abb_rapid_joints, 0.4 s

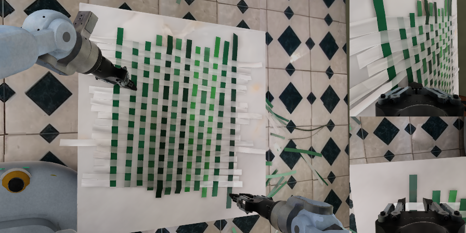R joints -69 -34 -44 106 -77 3 17, 81 -604 40, 6 0 -100, 8 100 0, 35. L joints -10 -91 81 -54 -145 41 5, 395 -299 9, -28 -78 -57, -18 -54 82, 0. Camera 306 -20 849, 1 -43 -90, -1 -90 43
T_ROB_R: MoveAbsJ [-69.2,-33.6,-44.4,106.1,-76.7,2.7,16.9], vmax, fine, tool0;
T_ROB_R: g_MoveTo 35.0;
T_ROB_L: MoveAbsJ [-10.1,-91.4,81.5,-53.7,-145.1,41.0,4.8], vmax, fine, tool0;
T_ROB_L: g_MoveTo 0.0;

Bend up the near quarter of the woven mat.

T_ROB_R: MoveAbsJ [-71.1,-29.9,-43.2,104.0,-78.1,4.9,15.7], vmax, fine, tool0;
T_ROB_R: g_MoveTo 35.4;
T_ROB_L: MoveAbsJ [-10.0,-91.3,81.7,-53.6,-144.9,41.0,5.1], vmax, fine, tool0;
